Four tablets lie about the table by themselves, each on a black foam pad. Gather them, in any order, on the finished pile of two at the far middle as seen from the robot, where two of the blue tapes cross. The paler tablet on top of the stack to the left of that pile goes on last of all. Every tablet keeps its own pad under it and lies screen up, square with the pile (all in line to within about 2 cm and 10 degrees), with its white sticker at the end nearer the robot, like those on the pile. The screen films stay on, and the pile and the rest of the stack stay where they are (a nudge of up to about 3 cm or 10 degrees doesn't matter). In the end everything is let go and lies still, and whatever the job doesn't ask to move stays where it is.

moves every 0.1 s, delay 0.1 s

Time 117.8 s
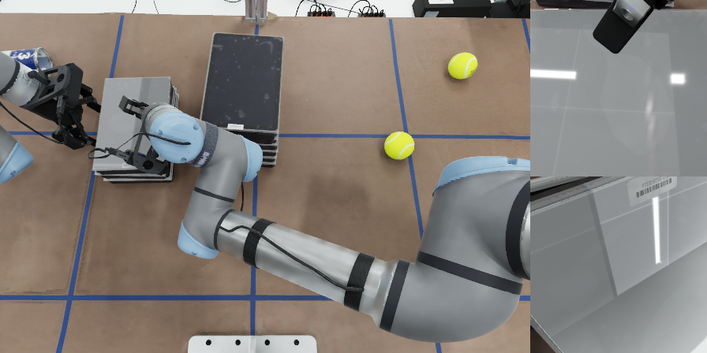C569 R436676354458570558419442512088 L406685347540592502506500400088

R494488497 L508490499
R494483497 L507485499
R493476496 L507478499
R493470496 L507471500
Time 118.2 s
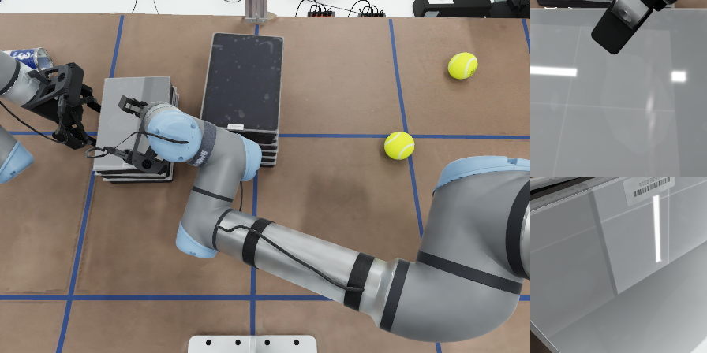C569 R436675354459571558419443513088 L406684347539592502506500400088

R493469496 L507469500
R493469496 L506469500
R493476497 L506476500
R493482497 L506482500
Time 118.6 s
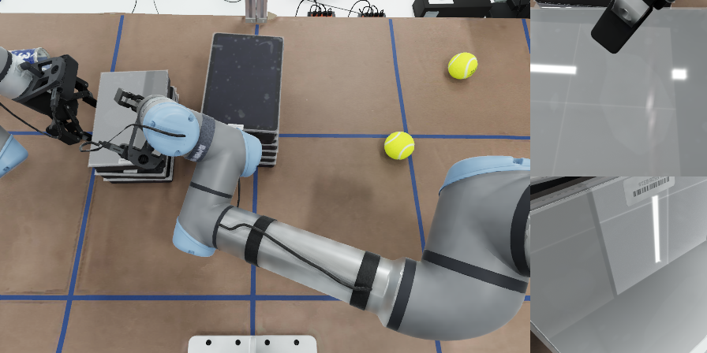C569 R436669354459571558419443513088 L406678347539592502506500400088

R493488496 L506488500
R493491496 L507492499
R493493496 L507494499
R493494496 L507494499
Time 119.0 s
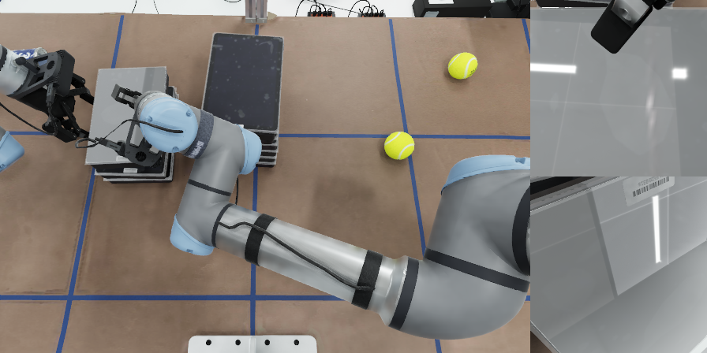C569 R436666354459571558419443513088 L406676347539592502506500400088

R493495496 L507495500
R493495496 L507495500
R494495496 L507495500
R494495496 L507495500
R494495496 L507495500
R494495496 L507495500
R494495496 L507495500
R493495497 L507495500
R494495497 L507495500
R498487497 L510487501
R502479498 L514479501
R509464499 L521464503500502499500
R516453500499500501500 L527452504
R522443501 L532441505500503499500
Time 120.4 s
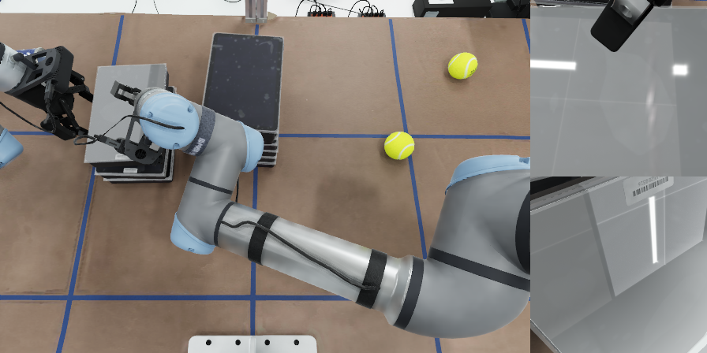C569 R437662355459571558419443513088 L407672347539592502506499400088

R526437501 L536434506501503499500
R527433502500501501500 L537430506501503499500
R528432502 L538429506501503498500
R533434503 L543431507501503499500
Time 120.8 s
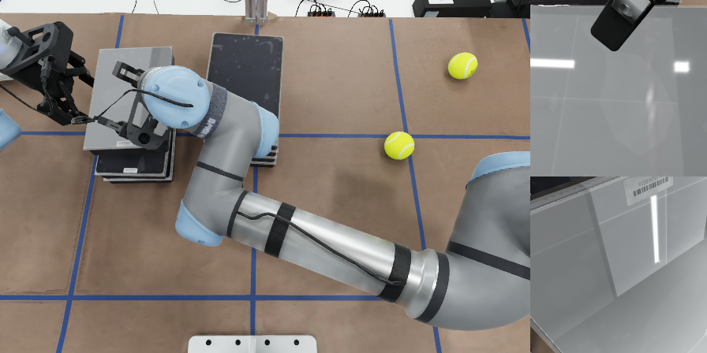C569 R444648356459571558419443514088 L413658348539592501505499400088

R539438504500501501500 L548434508501503499500
R552460507500502501500 L563457511501503499500
R564482510 L576479514500504499500
R570495511500502501500 L582492515500504499500
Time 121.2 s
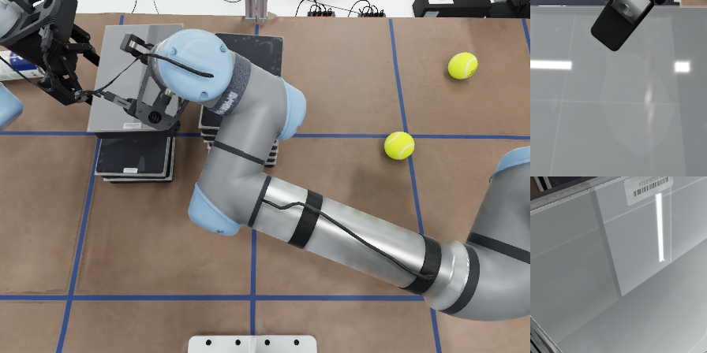C569 R453635357460571558419443515088 L423644351540592501503500400088

R573502511500503501500 L584501515500504499500
R572501511 L583502514500504499500
R570500510 L582500513500504499500
R570499510500502501500 L582499513500504499500
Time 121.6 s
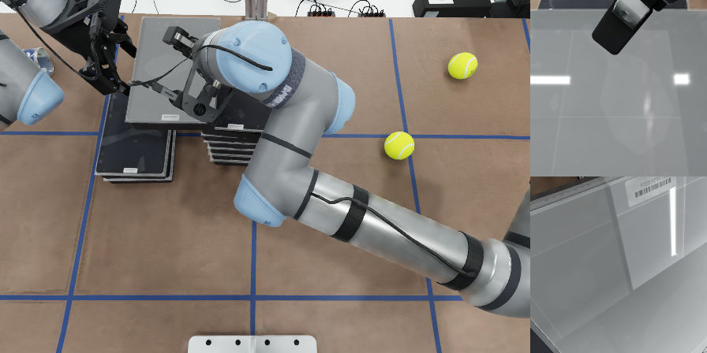C569 R471635361462571560420443517088 L441644355540592500501500400088

R569498511500502501500 L581499513500504499500
R564501510 L576501512500503499500
R559503509500502501500 L571504511500503499500
R546509507 L558510508500503499500
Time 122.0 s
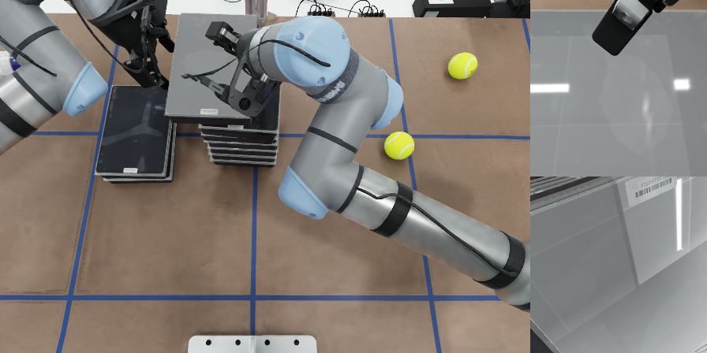C569 R487635364463571560420443518088 L456644358540592499499500400088

R535513505 L547514506
R520518503 L533519503
R510522501 L523523501
R502517499 L515518499
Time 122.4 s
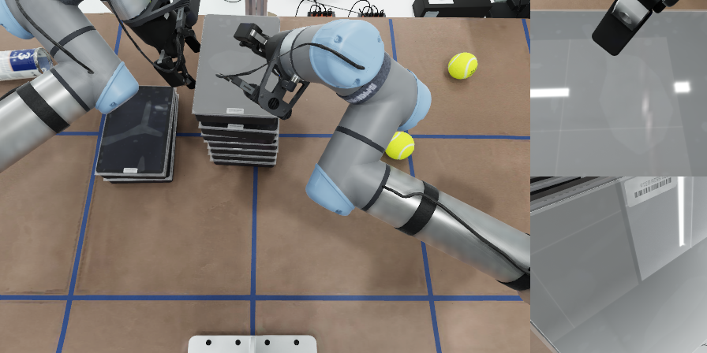C569 R499639366464571561420443520088 L468648361540592498497499400088

R498512499 L511512498
R496507498 L509506497
R496503497 L509502497
R495501497 L508500497
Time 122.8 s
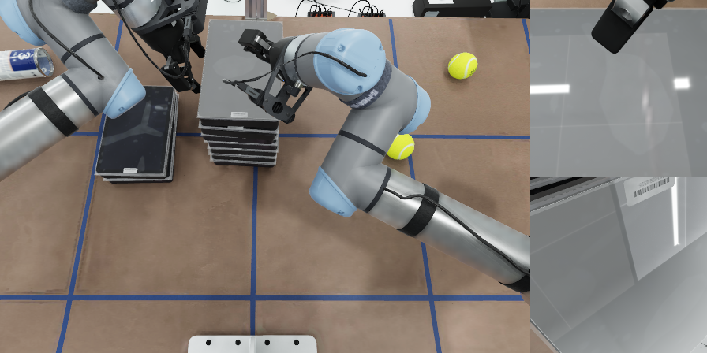C569 R500642366464571561420443520088 L470652362540592498497499400088

R495500497 L508499496
R495499497 L508498496
R495499497 L508498497
R495499497 L508498497
R495499497 L508498497
R495499497 L508498497
R495499497 L508498496
R495499497 L508498496
R497501498 L506499497
R499503498 L504501498
R503504499 L500502499
R507504499 L496503499
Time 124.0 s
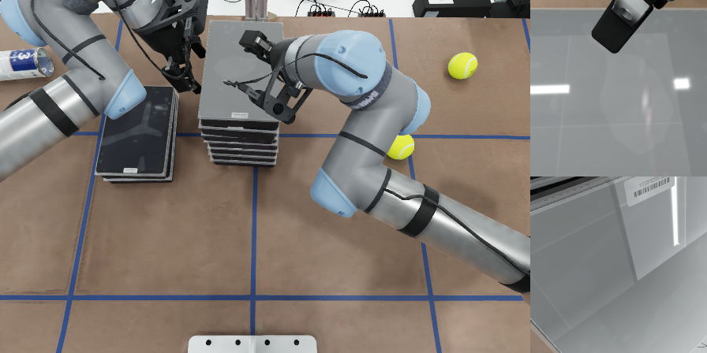C569 R501643366464571561421443520088 L470652362540592498497500400088

R510504499 L492503499
R513503499 L488503499
R512492500 L488492500
R510480500 L491480501
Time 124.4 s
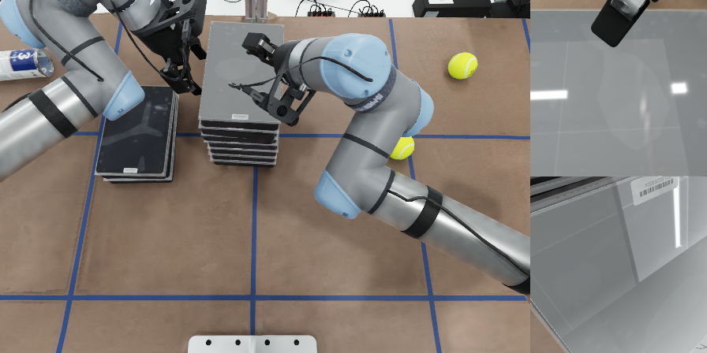C569 R502644366463570561421442519087 L469653361541591498496499400088

R515459496 L486457497
R521441491 L480439492
R546445478 L455443479
R568454466 L432452467
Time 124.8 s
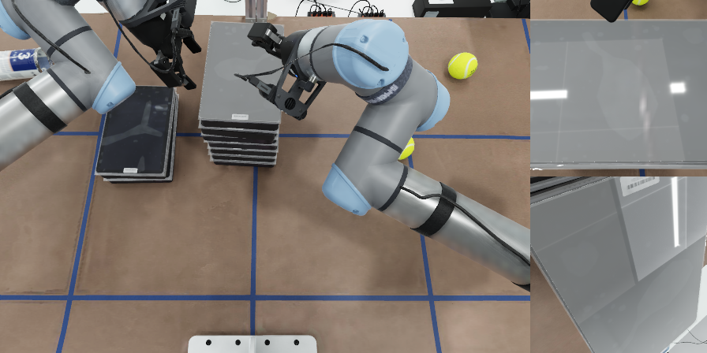C569 R505635365463570561421442519087 L466645360541591498496499400088

R571467465 L428464466
R568475468 L432472469
R549484478 L451481478
R531490486 L468487487
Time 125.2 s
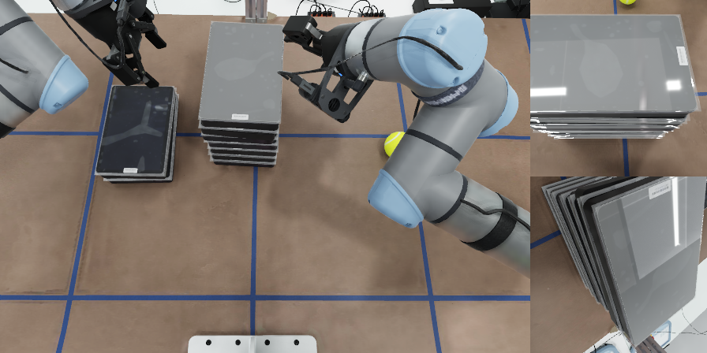C569 R520626357463570561421442519087 L451635353541591498496499400088

R518495493 L482493493
R509498497 L490496497
R505499499 L495497499
R503500500 L497498500
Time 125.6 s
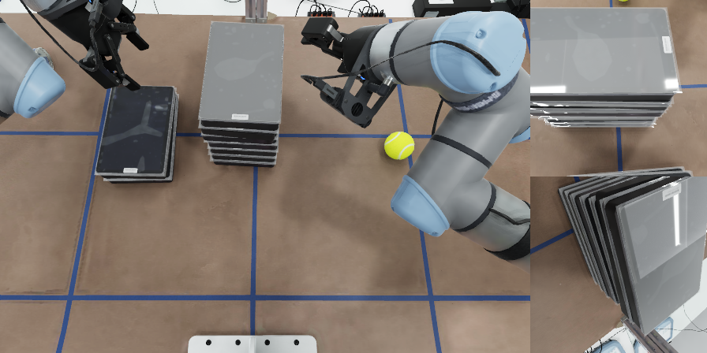C569 R526624355463570561421442519087 L445633350541591498496499400088

R502500500 L498498501
hold
hold
hold
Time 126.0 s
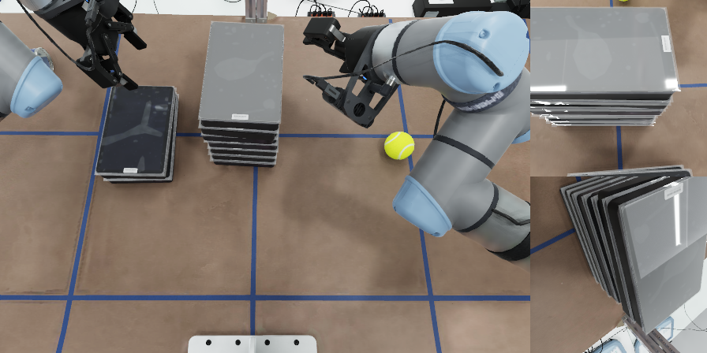C569 R526624355463570561421442519087 L445633350541591498496500400088

hold
hold
hold
hold
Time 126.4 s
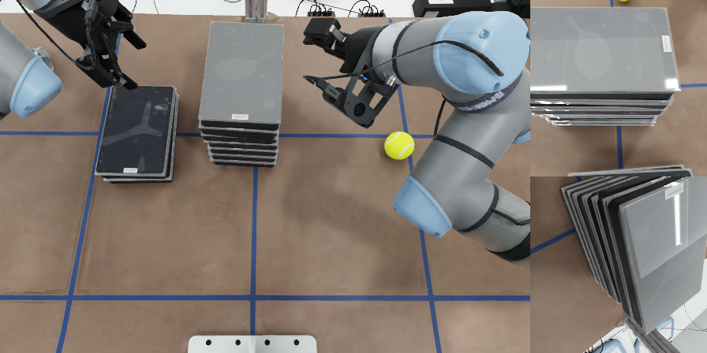C569 R526624355463570561421442519087 L445633350541591498496500400088

hold
hold
hold
hold
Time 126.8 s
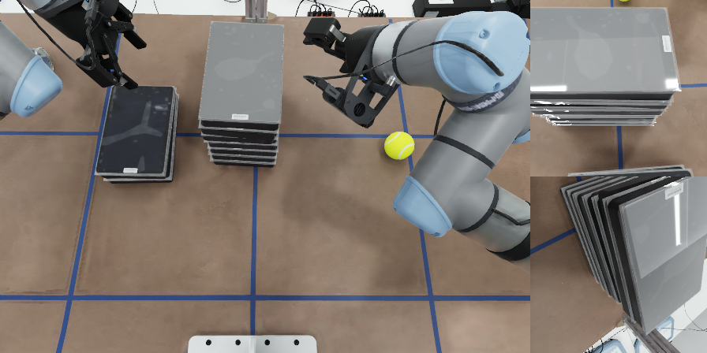C569 R526624355463570561421442519087 L445633350541591498496500400088

hold
hold
hold
hold
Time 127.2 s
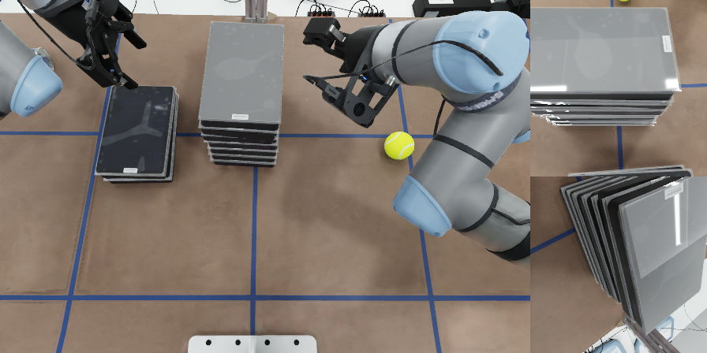C569 R526624355463570561421442519087 L445633350541591498496500400088

done
